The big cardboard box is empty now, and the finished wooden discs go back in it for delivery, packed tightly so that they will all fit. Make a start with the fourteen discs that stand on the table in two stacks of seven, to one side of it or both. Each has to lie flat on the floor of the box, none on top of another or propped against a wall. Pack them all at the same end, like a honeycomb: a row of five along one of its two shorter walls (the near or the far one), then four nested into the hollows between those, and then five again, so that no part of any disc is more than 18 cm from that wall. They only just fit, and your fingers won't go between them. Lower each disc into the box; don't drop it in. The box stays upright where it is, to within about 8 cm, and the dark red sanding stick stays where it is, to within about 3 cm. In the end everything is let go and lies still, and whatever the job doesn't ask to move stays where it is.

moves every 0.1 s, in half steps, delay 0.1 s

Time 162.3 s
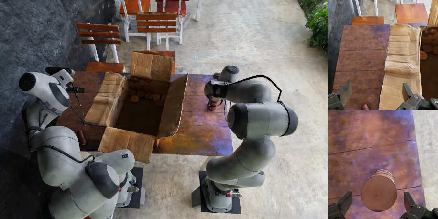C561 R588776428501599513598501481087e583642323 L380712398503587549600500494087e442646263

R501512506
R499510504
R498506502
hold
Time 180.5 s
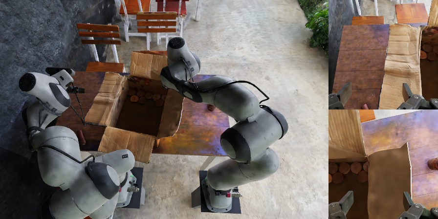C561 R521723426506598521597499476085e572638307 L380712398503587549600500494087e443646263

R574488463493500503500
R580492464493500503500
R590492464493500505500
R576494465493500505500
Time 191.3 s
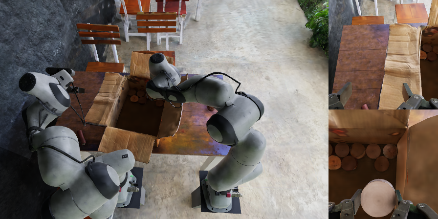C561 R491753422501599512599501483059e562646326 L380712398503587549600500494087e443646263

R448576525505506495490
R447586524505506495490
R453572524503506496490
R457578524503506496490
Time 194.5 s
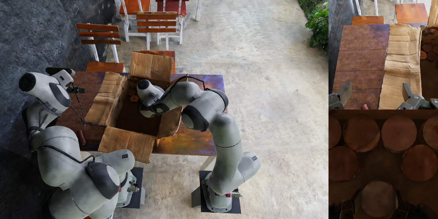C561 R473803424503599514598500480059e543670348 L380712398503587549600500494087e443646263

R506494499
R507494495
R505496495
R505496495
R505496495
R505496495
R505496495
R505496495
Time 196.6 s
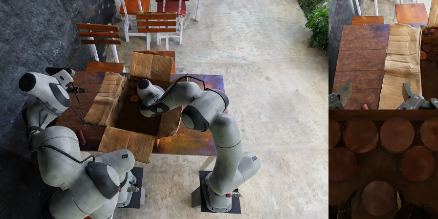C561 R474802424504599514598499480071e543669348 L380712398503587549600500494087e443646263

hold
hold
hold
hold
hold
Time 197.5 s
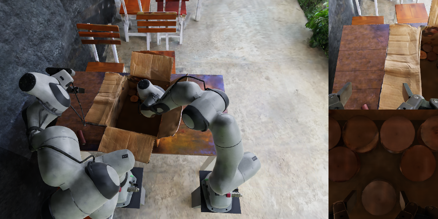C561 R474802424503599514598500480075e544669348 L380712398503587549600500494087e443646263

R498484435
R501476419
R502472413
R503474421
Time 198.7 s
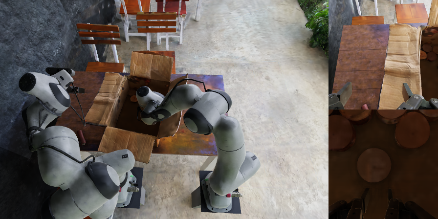C561 R473802411502599513598500479032e544664343 L380712398503587549600500494087e443646263

R490508519
R491508513
R495506505
hold
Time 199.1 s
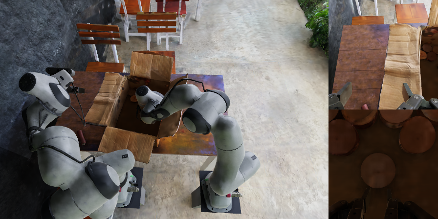C561 R471803413502599514598501480032e543665343 L380712398503587549600500494087e443646263

R503498496
R505496497
R507494497
R512496523
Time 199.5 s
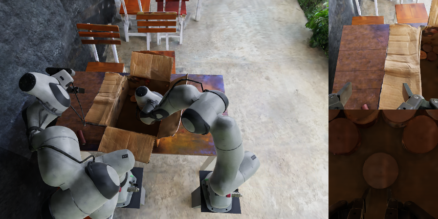C561 R471803413503599514598500480032e542666344 L380712398503587549600500494087e443646263

R515498548
R520500569
R517504581
R513510570
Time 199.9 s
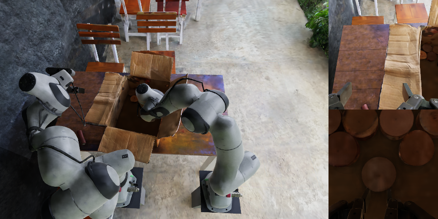C561 R473802419504599515598499480032e543667345 L380712398503587549600500494087e443646263

R508512556
R501512537495502503500
R498510522495502503500
R496508509493500503500
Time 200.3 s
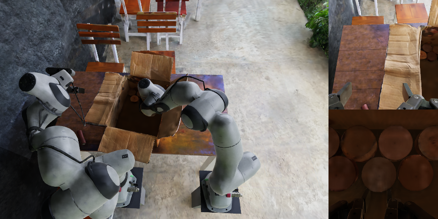C561 R475803428504599516598499480032e543670348 L380712398503587549600500494087e443646263

R497506504493500503500
R495494485495500503536
R490482466495502505536
R496436467495502505535
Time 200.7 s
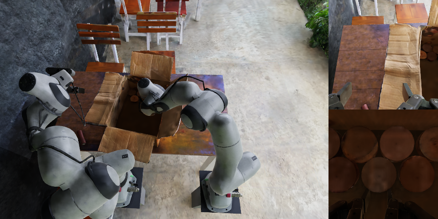C561 R475803429505599516598498481046e543670348 L380712398503587549600500494087e443646263

R502388470495502503521
R519352473495500503508
R535332474493498503500
R552334473493494503500
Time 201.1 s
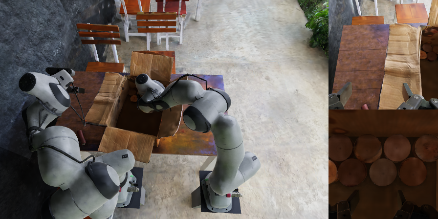C561 R474789429505598517598499481068e545665344 L380712398503587549600500494087e443646263

R562342473493492503500
R570354473495490503500
R574362473495488505500
R581370473495488505506
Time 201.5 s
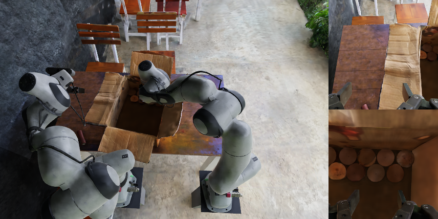C561 R481764430505598518599498484068e553653335 L380712398503587549600500494087e443646263

R587374472495486505506
R595380471495486503508
R602386468497484504500
R610396468497484504505
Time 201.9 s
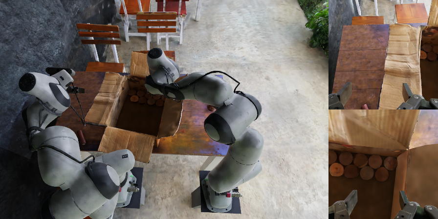C561 R494744431503598518600498491075e562645325 L380712398503587549600500494087e443646263

R618404467497482504500
R612424466497484504506
R604442467497486506500
R593456469499486506500
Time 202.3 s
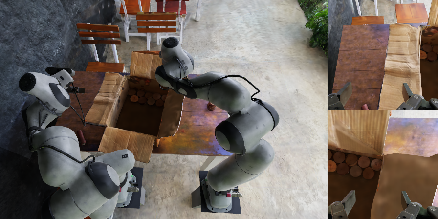C561 R511728430503598519600498499081e569640315 L380712398503587549600500494087e443646263

R565476470497490506500
R566482472497490506500
R570486473497488506500
R582484473499488506500
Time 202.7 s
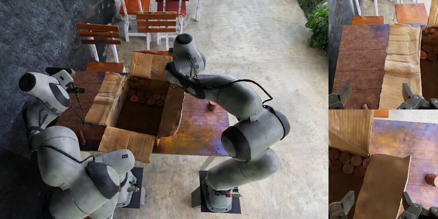C561 R524722429501598519600498506082e573638307 L380712398503587549600500494087e443646263

R568486474499490506500
R570492473499490506505
R573498471499488506505
R582504473499488506505
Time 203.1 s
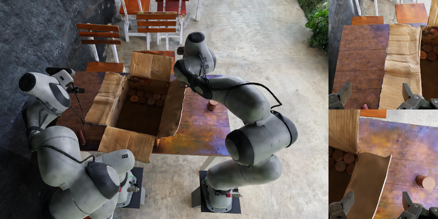C561 R536720428501598519599497511087e576637303 L380712398503587549600500494087e443646263

R566504476501490506500
R567514478501490506500
R567522482502488509500
R574530486504488509500
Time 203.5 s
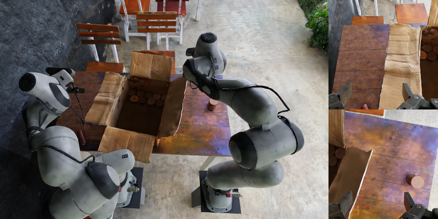C561 R547721427500598518599497515087e578637300 L380712398503587549600500494087e443646263

R558526486504490509500
R556536486505492507500
R553544488505490507500
R557554488505488507500
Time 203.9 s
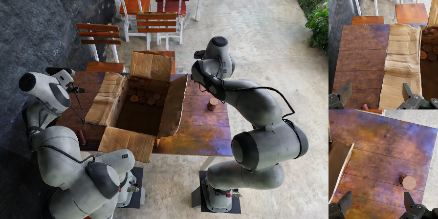C561 R558726427499598519598497520087e580637298 L380712398503587549600500494087e443646263

R545546488504492509500
R545552490504492509500
R542560494505492507500
R545570496505492507500
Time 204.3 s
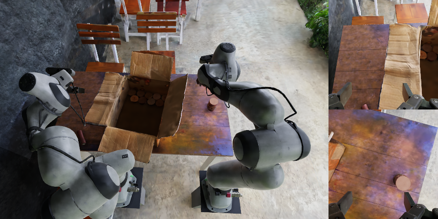C561 R567733426497598519597498524087e581637298 L380712398503587549600500494087e443646263

R535560498505494507500
R534568502503494507500
R533574506503494507500
R537584507503494505500
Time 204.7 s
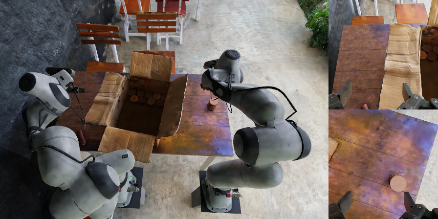C561 R574743426496598519596498529087e582637301 L380712398503587549600500494087e443646263

R529570508503496505500
R529574508503496505500
R527576507505496505500
R531586506505496505500
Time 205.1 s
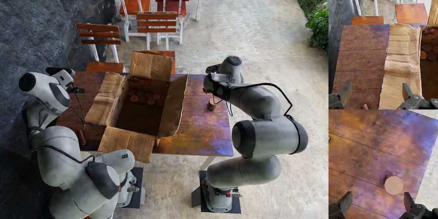C561 R578753427495598519595498531087e582638306 L380712398503587549600500494087e443646263

R528570503503496505500
R528576503
R525578507
R527584507503500505500
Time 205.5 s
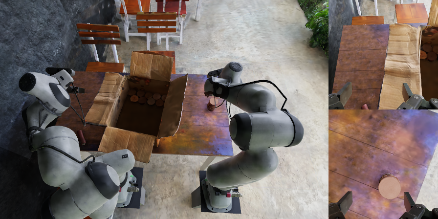C561 R582764427494598519594499533087e581639313 L380712398503587549600500494087e443646263

R524574504
R522570504
R518560503
R514552503
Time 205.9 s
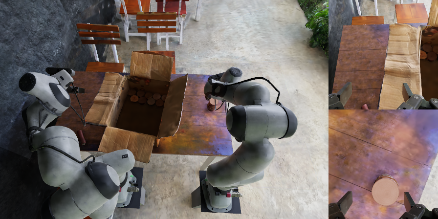C561 R585775428493598519594500534087e581641320 L380712398503587549600500494087e443646263

R512544502
R510538502
R508530501
R506526503
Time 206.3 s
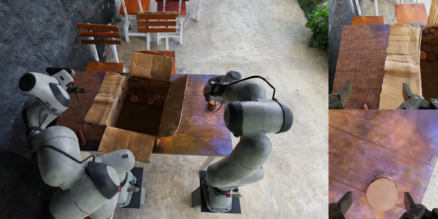C561 R587781428494598519594500534087e580643325 L380712398503587549600500494087e443646263

R506524503
R504524503
R506524503
R504520503
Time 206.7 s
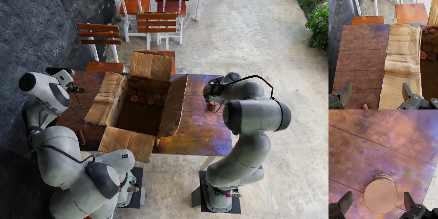C561 R587784428493598519594500534087e580644327 L380712398503587549600500494087e443646263

R504514503
R503510505
R503506505506502503500
R503504505506502503500
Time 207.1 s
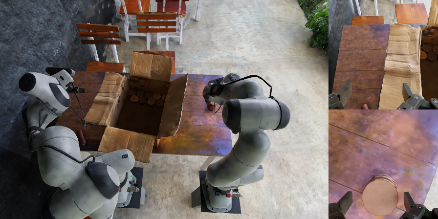C561 R587785428493598520594500534087e580645329 L380712398503587549600500494087e443646263

R504504501
R502504498
R501504496
R497502495
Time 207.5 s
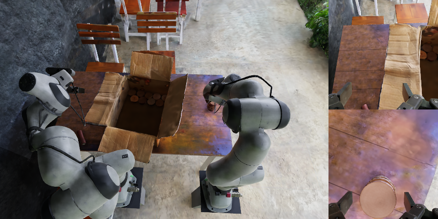C561 R588786429492597521594500533087e580645329 L380712398503587549600500494087e443646263

R497500495
R499498496
hold
hold
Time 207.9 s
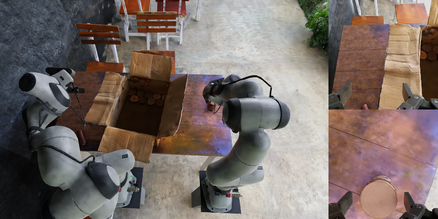C561 R588786429492597521594500533087e580645330 L380712398503587549600500494087e443646263

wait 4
R500496498500500500460
R500496498500500500460
R500496498500500500460
R500498498500500500471
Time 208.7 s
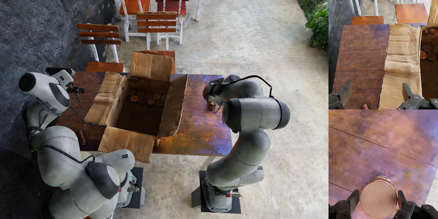C561 R588786429493597521594500533064e580645329 L380712398503587549600500494087e443646263

R498498498500500500480
R500498498500500500480
R500498500500500500480
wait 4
R490454498
R481406494
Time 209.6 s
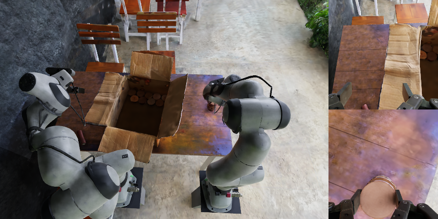C561 R588785429492597522594500533060e580644326 L380712398503587549600500494087e443646263

R465364489498498500490
R452340485498498502490
R441334481498494500490
R439340480498494500490
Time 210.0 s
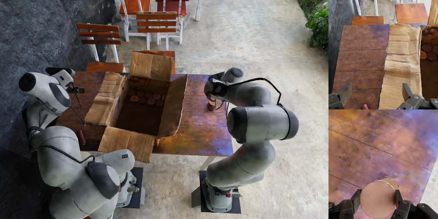C561 R583768428491597522593500536060e581640316 L380712398503587549600500494087e443646263

R434352483498492498490
R429360487496492497490
R422368491497490495490
R418370495497488495490
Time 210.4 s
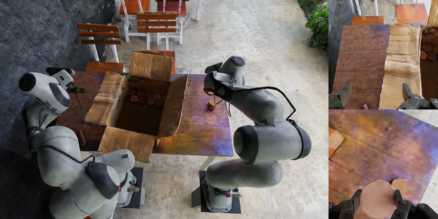C561 R572745425488597522590502543060e582637299 L380712398503587549600500494087e443646263

R407380497497488493490
R399386495497486493490
R401414497497488493490
R408438501497488493490
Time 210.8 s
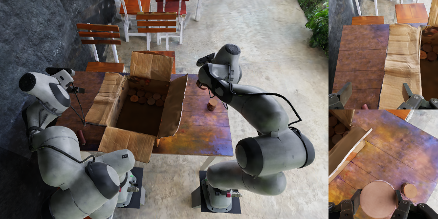C561 R554725422485597521585502553060e582637292 L380712398503587549600500494087e443646263

R414458504497490493490
R440474507495494493490
R435486510495494493490
R426496513497492493490
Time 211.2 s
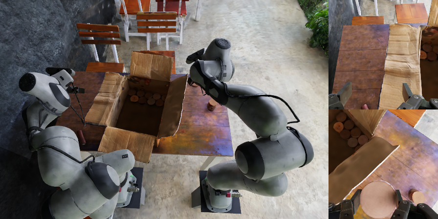C561 R543719420484597520581501559060e581637291 L380712398503587549600500494087e443646263

R412504516497490493490
R425506518495494495490
R423516520495494495490
R420524524497494495490
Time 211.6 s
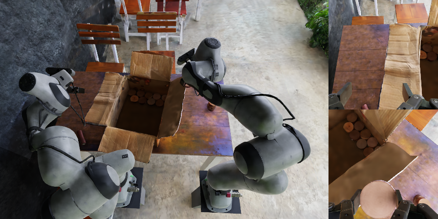C561 R532719419484597519576500565060e580637293 L380712398503587549600500494087e443646263

R410532522497492495490
R422528524
R420534526498496498490
R419540527500496498490
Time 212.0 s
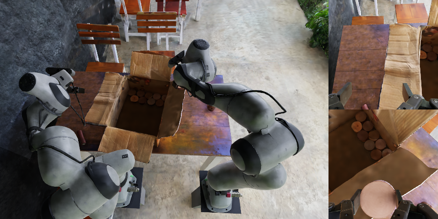C561 R521722418483597516571501570060e578637297 L380712398503587549600500494087e443646263

R411546528500494498490
R424540526
R422546526498496498490
R421550528498496498490
